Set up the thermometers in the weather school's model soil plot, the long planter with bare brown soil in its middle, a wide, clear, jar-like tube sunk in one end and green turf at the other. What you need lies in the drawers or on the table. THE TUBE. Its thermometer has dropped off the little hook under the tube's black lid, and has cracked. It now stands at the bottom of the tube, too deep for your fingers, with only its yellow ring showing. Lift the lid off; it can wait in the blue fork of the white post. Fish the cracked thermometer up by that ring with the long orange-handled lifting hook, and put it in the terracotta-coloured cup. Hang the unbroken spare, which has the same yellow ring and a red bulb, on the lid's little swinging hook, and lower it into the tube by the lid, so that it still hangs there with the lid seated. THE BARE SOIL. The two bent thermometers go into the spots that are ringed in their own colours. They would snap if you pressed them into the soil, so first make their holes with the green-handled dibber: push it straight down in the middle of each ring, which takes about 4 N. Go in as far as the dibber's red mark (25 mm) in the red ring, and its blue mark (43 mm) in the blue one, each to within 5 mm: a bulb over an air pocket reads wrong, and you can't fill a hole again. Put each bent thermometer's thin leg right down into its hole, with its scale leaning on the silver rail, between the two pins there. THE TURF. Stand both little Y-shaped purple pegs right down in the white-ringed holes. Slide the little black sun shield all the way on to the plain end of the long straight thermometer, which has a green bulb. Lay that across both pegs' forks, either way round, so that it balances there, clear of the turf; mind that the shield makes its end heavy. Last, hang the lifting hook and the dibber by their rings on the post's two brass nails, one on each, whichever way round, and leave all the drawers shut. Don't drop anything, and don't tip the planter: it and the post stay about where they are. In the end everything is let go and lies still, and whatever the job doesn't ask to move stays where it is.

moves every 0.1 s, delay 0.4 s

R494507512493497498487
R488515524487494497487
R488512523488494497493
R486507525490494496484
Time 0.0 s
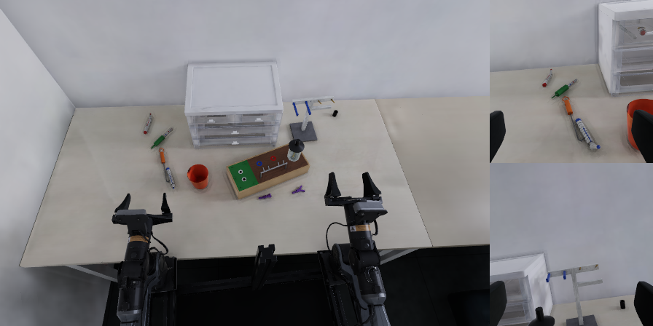C560 R574673341496486599599514506099 L431696339496518598600505503098

R485506529490494494484
R485507530490494494492
R483508532492494493482
R482509534492494493482
R480511536492493493491
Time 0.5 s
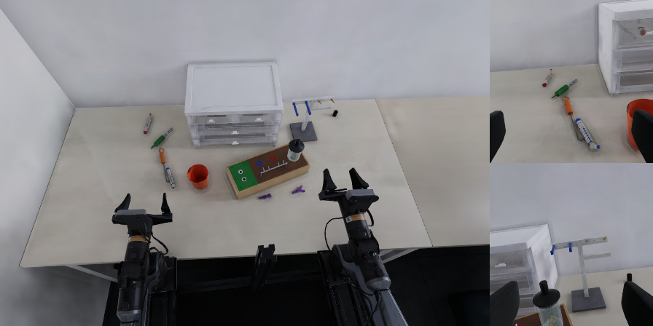C560 R570680349489505599599513510075 L431696339496518598600505503098

R486504526496496495500
R487505527498496496483
R484508530498495495483
R483510535498495496491
R485505529499495496500
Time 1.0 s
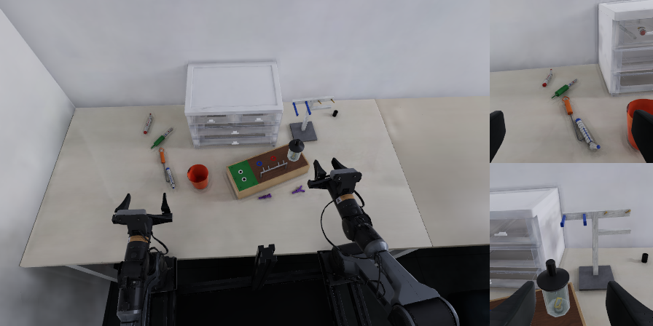C560 R563687362483523596598506516054 L431696339496518598600505503098

R486503526501495496500
R486503523502496497500
R487502521502496497500
R489501518502497497500
R491499516503498498500
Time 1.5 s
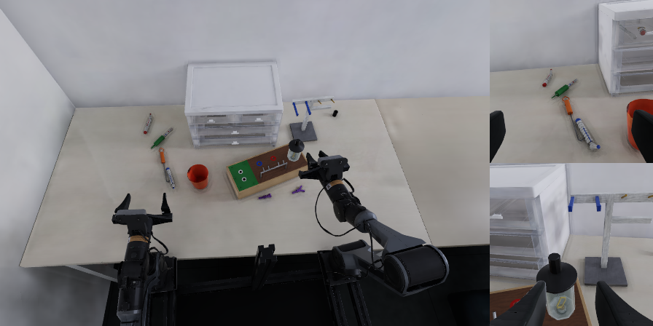C560 R558694373480532592598502521037 L431696339496518598600505503098

R493498514503498498500
R494497512503498499500
R495497511502498499500
R494497511
R494497511502498499500
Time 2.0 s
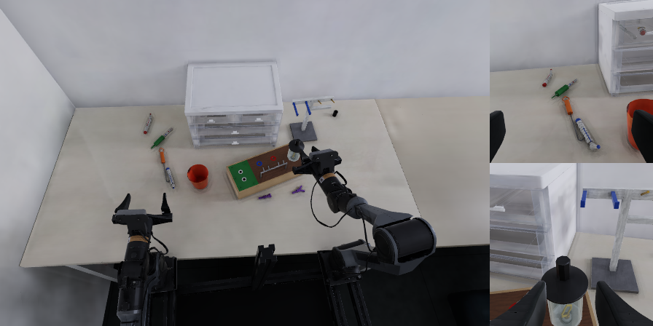C560 R554698379477534591597499525037 L431696339496518598600505503098

R494497509503498499500
R495495507503499499500
R496494505503499499500
R497493504503499499500
R498494504
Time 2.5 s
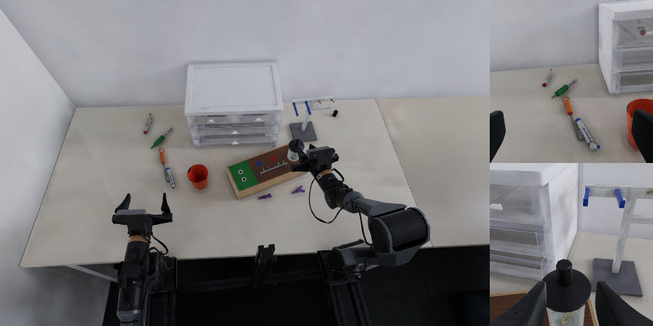C560 R553700382477535591597498525037 L431696339496518598600505503098

R498494504
R498494504
R499494504
R499494504
R499495504
R498495503
R498496503
R499496503
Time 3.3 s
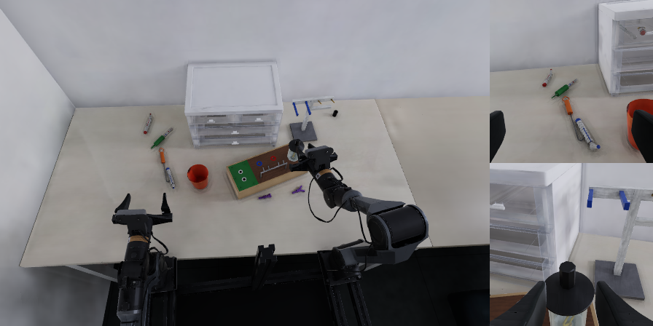C560 R552699383476535591596497526037 L431696339496518598600505503098

R499496503
R499496502
R499496502
R499496502
R499496502
R499496502
R498496502
R496500510
R494504515502499501500
R494504517
R495503515503499501500
R495502513503500501500
R495501511
R496499508
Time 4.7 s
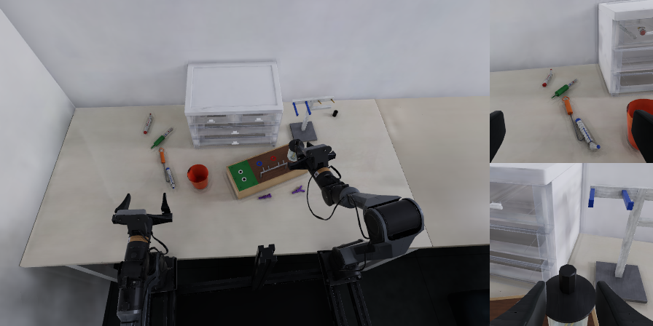C560 R551701385476534591596497527037 L431696339496518598600505503098

R498499508
R498500509
R498501510
R497501509
R498499507
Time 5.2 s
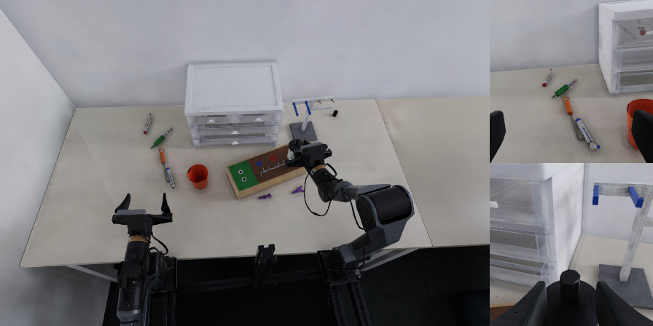C560 R549704389476533591596497527037 L431696339496518598600505503098

R498497504
R499496503502500500495
R499496503502500500495
R499496503502500500490
R499496503502500500490
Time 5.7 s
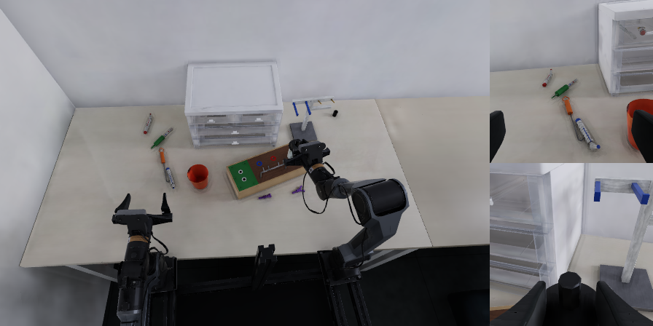C560 R549706391476533591596497527037 L431696339496518598600505503098

R499496502502499500490
R499496502502499500490
R499497502501500500490
R499497502501500500491
R499498502501500500492
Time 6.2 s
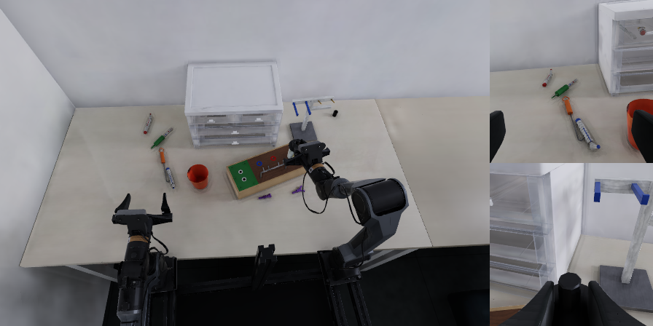C560 R549705392476533591596497527023 L431696339496518598600505503098

R499498501501500500495
R500498501501500500495
R500498501501500500505
R500498501
R499498501
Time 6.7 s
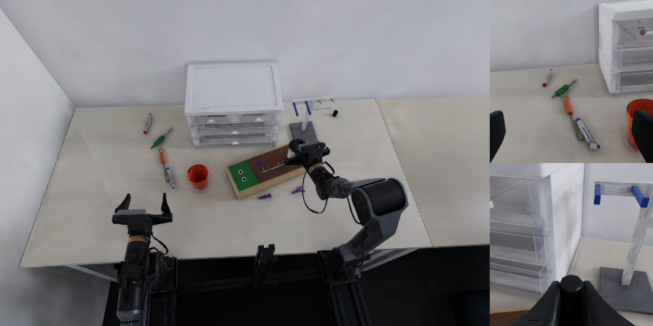C560 R549705392476532591596497527015 L431696339496518598600505503098

R499498501
R500498501
R500498501
R500498501
R499498501
R499498501
R499498501
R499498501
R500498501
R500498501
R500486501 L499500509493499498493
R500474501 L499501519485499497493
R500464501 L498500531483498495485
R500459501 L498498539485497493488
R503459505502502500500 L497506541487496491481
R506458509503505500500 L497514540489495491486
R507464510504505500500 L498515534491495492493
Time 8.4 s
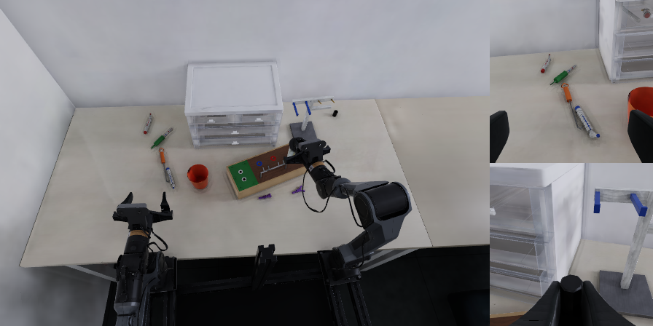C560 R548701392476532592596497527016 L431698342496531595600505503090

R510473517502507501500 L498517533493495493483
R512481523500508501500 L497518535494495494483
R514485527498508500500 L497520536495495495491
R514493526497507500500 L497521537497494497482
R513498523496506500500 L496522538498494498482
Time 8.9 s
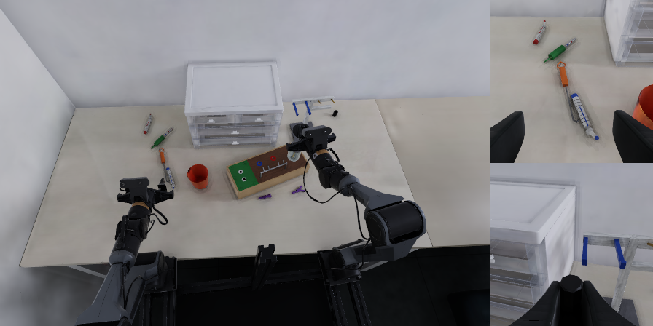C560 R550686396480528594597496522016 L430705356497552586600496506064

R512501521496506501500 L496522539498494499491
R509501514497504500500 L497513529500496499500
R507501512498503500500 L498514529501497500490
R505501511 L498518531502496501490
R504500512 L499521535502495501495
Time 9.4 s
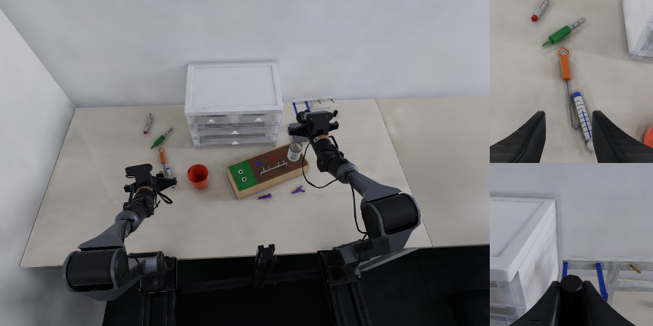C560 R553682406488530595599497514016 L428717369494561579598491515035

R504500509 L499514528503496501500
R502500508 L498511525503496502500
R501500507 L498510522504497502500
R501499506 L498509521504497502500
R501499505 L499507518504498502500
